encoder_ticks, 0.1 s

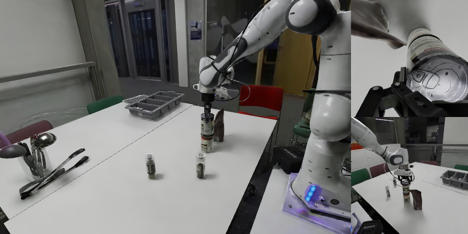R joints -10 7 -3 -129 1 136 -38, 520 -120 202, 0 0 -100, -43 90 0, 75. Camera 82 752 654, 55 -73 -40, -81 -59 -5
1934,2125,2014,582,2061,3593,1611,75

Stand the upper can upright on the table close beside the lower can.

1933,2110,2015,581,2066,3577,1610,35
